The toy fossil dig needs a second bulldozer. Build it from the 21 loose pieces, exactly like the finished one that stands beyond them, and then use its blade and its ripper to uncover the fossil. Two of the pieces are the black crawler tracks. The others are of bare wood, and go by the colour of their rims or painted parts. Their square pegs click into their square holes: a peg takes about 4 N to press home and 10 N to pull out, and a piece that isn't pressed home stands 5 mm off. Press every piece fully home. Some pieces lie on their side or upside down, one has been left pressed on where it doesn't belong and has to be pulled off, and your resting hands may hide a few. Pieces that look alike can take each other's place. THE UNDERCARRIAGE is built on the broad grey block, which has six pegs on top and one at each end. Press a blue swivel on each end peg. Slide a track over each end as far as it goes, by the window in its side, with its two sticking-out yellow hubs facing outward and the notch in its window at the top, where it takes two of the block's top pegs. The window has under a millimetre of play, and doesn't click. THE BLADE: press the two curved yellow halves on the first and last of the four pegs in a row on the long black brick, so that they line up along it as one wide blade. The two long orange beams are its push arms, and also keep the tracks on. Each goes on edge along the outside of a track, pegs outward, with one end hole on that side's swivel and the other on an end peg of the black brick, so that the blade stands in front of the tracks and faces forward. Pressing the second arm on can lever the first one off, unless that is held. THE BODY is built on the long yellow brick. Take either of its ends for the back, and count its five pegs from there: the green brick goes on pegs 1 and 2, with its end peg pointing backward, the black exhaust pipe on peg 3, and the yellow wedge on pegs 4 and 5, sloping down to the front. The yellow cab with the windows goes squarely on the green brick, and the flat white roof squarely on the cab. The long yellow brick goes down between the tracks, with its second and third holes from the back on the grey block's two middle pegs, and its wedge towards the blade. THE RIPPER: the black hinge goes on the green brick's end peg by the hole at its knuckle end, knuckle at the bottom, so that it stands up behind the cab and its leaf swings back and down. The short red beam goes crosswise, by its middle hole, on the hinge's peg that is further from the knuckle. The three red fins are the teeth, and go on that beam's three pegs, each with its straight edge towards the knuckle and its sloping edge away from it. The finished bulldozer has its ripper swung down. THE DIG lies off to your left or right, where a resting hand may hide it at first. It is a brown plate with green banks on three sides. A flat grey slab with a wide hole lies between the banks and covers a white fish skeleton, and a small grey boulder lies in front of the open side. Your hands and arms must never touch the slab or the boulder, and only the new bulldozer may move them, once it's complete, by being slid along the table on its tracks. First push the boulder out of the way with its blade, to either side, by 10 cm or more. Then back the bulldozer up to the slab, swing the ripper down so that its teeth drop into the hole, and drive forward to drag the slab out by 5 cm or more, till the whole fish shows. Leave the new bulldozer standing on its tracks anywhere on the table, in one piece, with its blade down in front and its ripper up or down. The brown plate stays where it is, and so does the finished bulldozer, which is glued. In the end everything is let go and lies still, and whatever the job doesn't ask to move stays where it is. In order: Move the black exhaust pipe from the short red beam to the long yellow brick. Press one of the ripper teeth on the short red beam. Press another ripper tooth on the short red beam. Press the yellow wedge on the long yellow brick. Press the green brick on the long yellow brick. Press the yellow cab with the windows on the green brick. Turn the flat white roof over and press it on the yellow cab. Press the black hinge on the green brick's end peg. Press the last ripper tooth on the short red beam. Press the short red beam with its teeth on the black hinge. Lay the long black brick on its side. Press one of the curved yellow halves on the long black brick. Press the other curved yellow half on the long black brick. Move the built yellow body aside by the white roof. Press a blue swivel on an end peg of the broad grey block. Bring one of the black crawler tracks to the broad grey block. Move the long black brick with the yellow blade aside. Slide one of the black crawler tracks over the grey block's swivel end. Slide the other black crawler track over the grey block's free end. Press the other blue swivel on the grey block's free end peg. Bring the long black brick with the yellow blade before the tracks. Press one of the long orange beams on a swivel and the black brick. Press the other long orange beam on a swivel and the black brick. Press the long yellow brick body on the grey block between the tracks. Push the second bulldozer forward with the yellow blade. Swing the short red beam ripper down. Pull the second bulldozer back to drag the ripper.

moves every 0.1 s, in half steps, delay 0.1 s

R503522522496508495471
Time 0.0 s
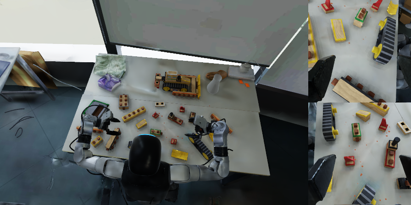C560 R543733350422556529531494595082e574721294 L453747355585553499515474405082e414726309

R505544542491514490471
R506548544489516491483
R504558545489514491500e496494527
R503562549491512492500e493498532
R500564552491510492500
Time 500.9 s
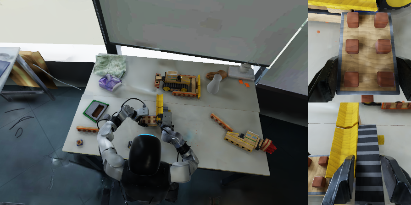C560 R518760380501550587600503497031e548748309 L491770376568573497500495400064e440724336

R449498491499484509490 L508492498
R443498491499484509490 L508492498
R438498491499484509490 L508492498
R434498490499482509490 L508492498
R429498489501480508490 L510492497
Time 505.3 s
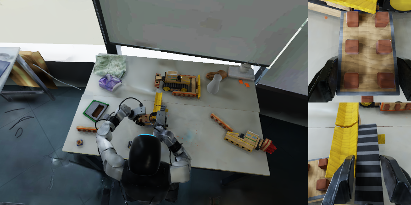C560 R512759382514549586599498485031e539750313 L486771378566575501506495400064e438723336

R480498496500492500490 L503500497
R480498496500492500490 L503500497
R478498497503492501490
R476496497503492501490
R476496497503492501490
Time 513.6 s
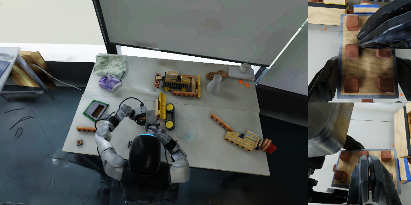C560 R490758380483552584598513512000e534749316 L489768377569572500503498400063e437723335

L483506506499494504490
L485506507499494504490
L485506505499494504490
L485506505499496504490
L485506505499496504490
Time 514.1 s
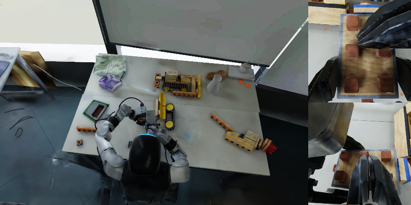C560 R490758380483552584598513512000e533749316 L489768377569572500503497400063e437723335

L485506505499496504490
R483500493499494503500 L494504502498498501490
R469500487499488503500 L501500497499502498490
R471492476501490502500
R484486469500494500500 L492500502
R505480465 L490504503
R520480464 L490504503
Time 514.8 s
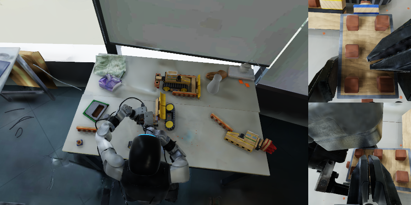C560 R486756377478550584598514517000e533749316 L490767376570571499500498400063e437723336

R520486477 L490504503
R524490488 L489504504
R527494493 L489504504
R530494497 L489504504
R524496496 L489504504
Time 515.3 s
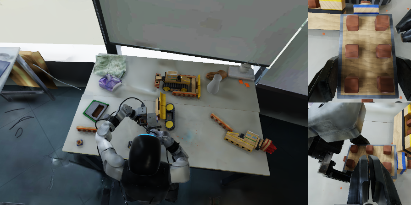C560 R491752373478550584598513517000e536749315 L490767376570571499500498400063e437723336

R522498497 L489504504
R520500496 L490504503
R518500496 L492506502
R518500496 L494504502
R518500498 L494504502
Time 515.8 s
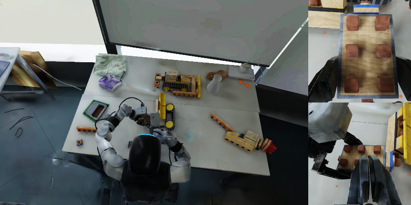C560 R495750373478550584597514518000e539749315 L490767376570571499501497400063e437723335

R512504498 L494504502
R508506498 L494504502
R504508499 L494504502
R504506499 L494504502
R504506499 L496502501
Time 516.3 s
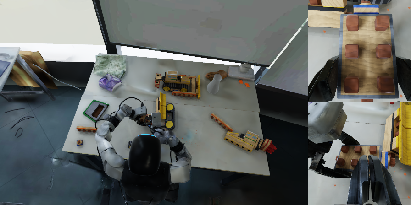C560 R497750373478550584597514518000e540749314 L489768376570571499502497400063e437723335

R504506499
R504506499
R504506499
R504506499
R504506499
R504506499
R504506499
R502504499
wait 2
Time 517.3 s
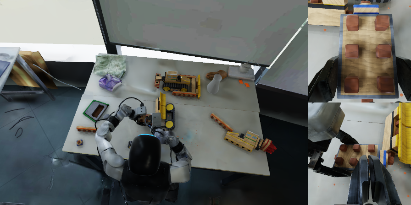C560 R497750372478551583597514517000e541749314 L489768377570572499502497400063e436723335

hold
R511494496494500514540 L487496494
R521488493490502528540 L475492487
R539486485489502539540 L453480484
R550488480491502543523 L444468482
R541490485493500532510 L458472488
R545490483495500529500 L458474493
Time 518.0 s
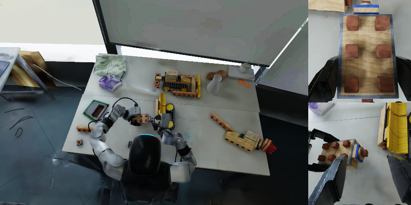C560 R505750369469552580593534514052e547750307 L479765375568573501503498400063e430720332

R555498480495500531500 L448474496
R558502479494502527500 L441476500
R559500481495500529500 L467484502
R563504480495500531500 L490494501
R566512483493502530500
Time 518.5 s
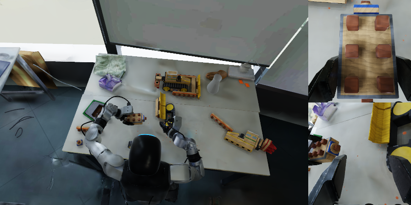C560 R516751365459549577584553511053e555749296 L470761374569572499502498400063e426718329

R567514485493502532500
R565518487493502532500
R559520487492502528500
R549522495493502525500
R544526499493502523500
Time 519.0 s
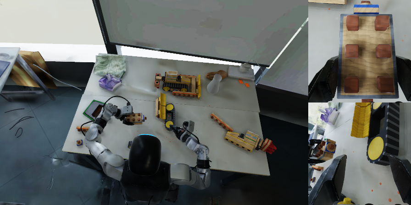C560 R529755361449543575569572507053e559747286 L470760374570572499502498400063e426718329

R538528500493504523500
R531522498493504517500e494506502
R520520502494502514500e488510508
R510518505494502514500
R506518506494502513500
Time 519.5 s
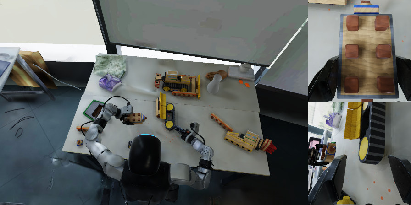C560 R534760362444537574558581503053e559748286 L470760374570571499502497400063e426718329

R504518505495502512500
R502516506495500512500
R502518506495500512500
R501514504495500510500e489508512
R503510501497500505500e488508508
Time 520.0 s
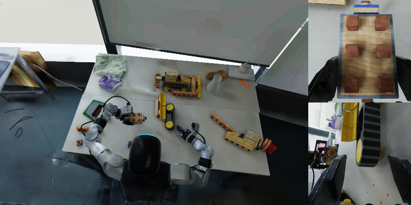C560 R534763363441534573550586500053e558749288 L470760374570571499502497400063e426718329

R504504499
R508502498
hold
hold
hold
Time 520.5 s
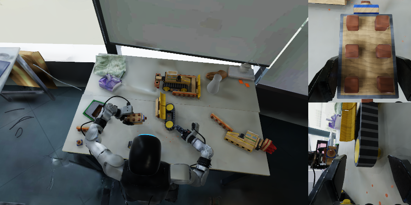C560 R534764363440534573549587499053e556750289 L470760374570571499502497400063e426718329

R490500507498506501500
R478502516498512501500
R471500526501508502500
R475502527
R482506523
R486512515e482508516
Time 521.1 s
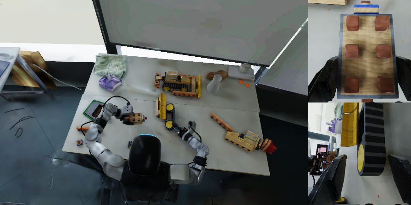C560 R530765367444534575549587497053e552752291 L470760374570571499502497400063e426718329

R488510514e482508516
R490508509
R496508508
R494504506
R493502504499500498460
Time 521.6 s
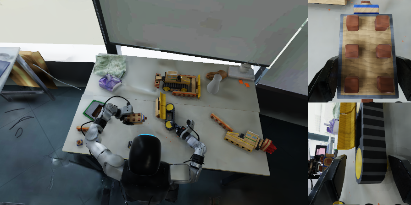C560 R529766370444535575549587496053e549753293 L470760374570571499502497400063e426718329

R492500502499500496460
R490498501499500490460
R488496502500498485469
R485494500499498484469
R485494500499498484469
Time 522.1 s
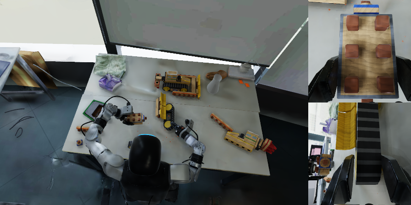C560 R528766370447539575554584495032e549754294 L470760374570571499502497400063e426718329

R487496500501498489490
R489496499
R491496499
R491496499
R491496499
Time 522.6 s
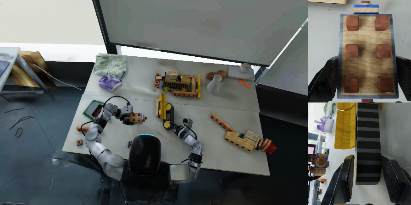C560 R527766370449542575559580495032e548754294 L470760374570571499502497400063e426718329

R492498501
R494498500
R492498501
R494496500
R494496500
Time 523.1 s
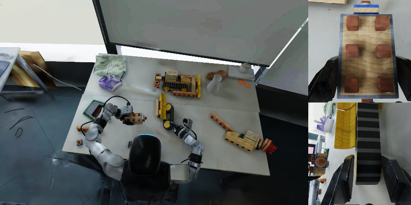C560 R527766370449542575560580495032e548754295 L470760374570571499502497400063e426718329

R493496498
R493496498
R494496500
R494496500
R493498498
R489494499499500490490
R485490500499500477490
R480488502498500467490
R479488500498498463490
R475488502498496461490
R475488500498496461490
